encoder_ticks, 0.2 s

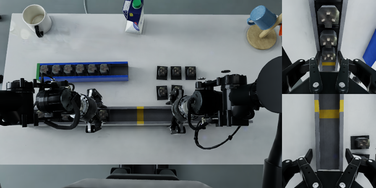R joints 102 -9 -54 99 89 -7 -5, 271 -110 57, 1 25 -97, 100 -1 0, 78. L joints -97 26 43 -102 -77 17 10, 274 120 75, 0 -31 -95, 100 0 0, 47. Camera 149 -1 904, 23 -1 -97, -1 -100 1
3209,1941,1433,3174,3060,1965,1993,78,943,2344,2539,884,1177,2239,2160,47

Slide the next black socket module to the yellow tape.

3209,1941,1433,3171,3059,1964,1991,71,943,2344,2539,884,1177,2239,2160,40
